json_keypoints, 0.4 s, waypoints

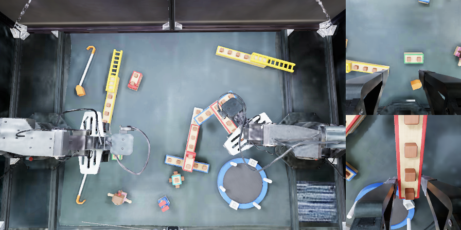R 20 -207 111, 5 8 -100, 60 -80 -4, 30. L -3 182 204, 0 -17 -99, -100 1 -1, 43. Camera 0 -7 853, 11 1 -99, 0 -100 -1
{"right": {"points": [14.3, -217.1, 230.4, 4.8, -187.0, 111.9, 34.9, -227.5, 110.0]}, "left": {"points": [-3.3, 201.7, 322.5, -34.6, 182.3, 203.9, 28.7, 181.5, 204.3]}}

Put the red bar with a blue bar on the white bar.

{"right": {"points": [53.1, -139.2, 229.2, 55.3, -127.2, 109.4, 58.0, -147.0, 109.1]}, "left": {"points": [-3.5, 202.0, 322.4, -35.3, 182.5, 203.9, 29.0, 181.6, 204.2]}}
